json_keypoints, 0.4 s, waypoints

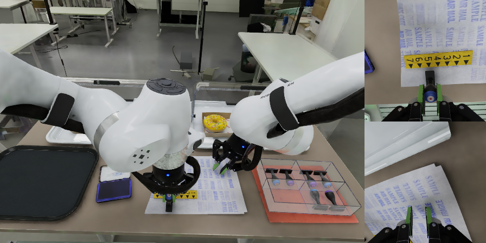R 375 -134 21, 1 37 -93, -39 -85 -34, 24. L 248 25 54, 0 -1 -100, 1 -100 1, 23. Camera -65 3 573, 78 -1 -63, 1 -100 3
{"right": {"points": [373.6, -178.0, 132.7, 383.4, -114.8, 28.8, 366.3, -152.4, 13.7]}, "left": {"points": [247.9, 25.8, 174.1, 248.2, 3.9, 54.3, 247.7, 46.5, 54.0]}}

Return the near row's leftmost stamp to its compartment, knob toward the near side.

{"right": {"points": [379.1, -192.9, 219.5, 387.5, -122.3, 120.4, 354.1, -148.8, 108.5]}, "left": {"points": [296.1, 19.1, 233.1, 300.6, -33.3, 124.8, 299.6, -14.7, 117.6]}}
